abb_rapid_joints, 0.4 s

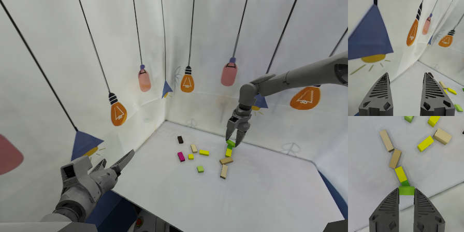R joints 40 -43 -143 -73 17 18 57, 411 -334 50, 0 0 -100, 81 59 0, 52. L joints 141 -17 -9 -167 -16 32 -12, 213 256 171, 93 -1 -38, 11 -95 30, 119. Base. Camera -117 24 588, 84 0 -55, -1 -100 -1
T_ROB_R: MoveAbsJ [39.6,-43.3,-143.2,-72.7,17.5,18.3,56.9], vmax, fine, tool0;
T_ROB_R: g_MoveTo 52.3;
T_ROB_L: MoveAbsJ [140.7,-17.2,-9.3,-167.1,-16.0,31.6,-11.6], vmax, fine, tool0;
T_ROB_L: g_MoveTo 119.2;
Set_base [0.0,0.0,0.0];

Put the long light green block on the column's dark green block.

T_ROB_R: MoveAbsJ [38.9,-43.1,-143.0,-72.3,17.5,18.3,56.5], vmax, fine, tool0;
T_ROB_R: g_MoveTo 41.1;
Set_base [-0.1,-0.1,0.0];
